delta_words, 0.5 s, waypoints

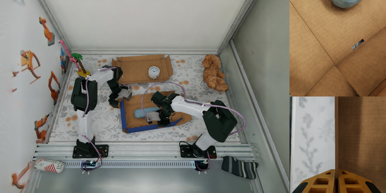R 89 897 326, -22 96 -19, -16 15 98, 2. L -142 906 484, 30 89 -35, -43 -20 -88, 93. Camera 946, 0 87 50, 100 0 0

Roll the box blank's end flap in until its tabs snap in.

R left 10 up 2 away 17 tipaway 6 cw 2 tipleft 2 close 2 L right 2 up 7 near 4 tipnear 3 cw 4 tipright 2 close 1
